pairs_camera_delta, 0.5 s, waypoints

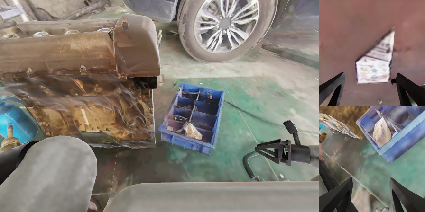R 374 158 588, -76 1 65, 65 -1 76, 49. L -550 508 527, -1 72 69, 91 29 -29, 69. Base. Camera 751, -2 -71 -71

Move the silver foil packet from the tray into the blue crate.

R: position x=+0 y=+0 z=+0 rotation rx=+0.1 ry=+0.0 rz=+0.0 grip=+1 | L: position x=+2 y=+7 z=+7 rotation rx=+0.2 ry=+0.0 rz=+0.0 grip=+1 | base forward=+0 left=+0 turn_left=+0.0
